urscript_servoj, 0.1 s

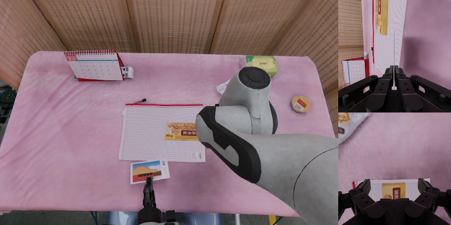R joints 17 6 -9 -139 2 144 50, 485 -182 122, -1 0 -100, -100 -3 1, 85. L joints -40 1 -25 -171 101 123 -127, 268 60 76, 85 14 -52, -51 -10 -86, 3. Camera 230 -8 850, 37 2 -93, 7 -100 0
servoj([0.2984, 0.1026, -0.1546, -2.4230, 0.0312, 2.5172, 0.8732]) # right
rq_move(0) # right
servoj([-0.6901, 0.0211, -0.4424, -2.9797, 1.7660, 2.1383, -2.2111]) # left
rq_move(247) # left

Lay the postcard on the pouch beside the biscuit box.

servoj([0.2544, 0.0524, -0.1884, -2.4470, 0.0159, 2.4959, 0.7826]) # right
servoj([-0.6357, -0.0643, -0.3885, -2.9823, 1.7153, 2.2342, -2.1095]) # left
rq_move(255) # left
